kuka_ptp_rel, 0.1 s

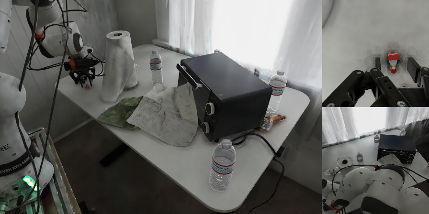R joints 43 42 12 -107 -17 146 -1, 353 520 19, 0 0 -100, -93 36 0, 46. Camera 144 -592 626, 42 67 -61, 82 -57 -6

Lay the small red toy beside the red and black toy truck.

PTP_REL {A1 -0.17, A2 -1.11, A3 0.39, A4 0.11, A5 0.42, A6 -1.12, A7 -0.25}
GRIP(45.4)
